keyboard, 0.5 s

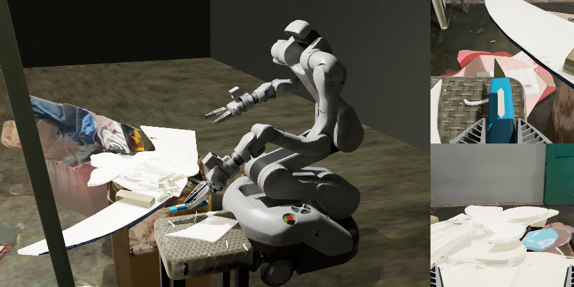R -25 629 2065, -88 37 -31, -33 2 95, 119. L -99 790 1490, -73 64 -24, -31 0 95, 27. Camera 854, 0 34 94, 100 0 0

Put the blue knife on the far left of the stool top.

L> d14 r1 s63 e5 x27
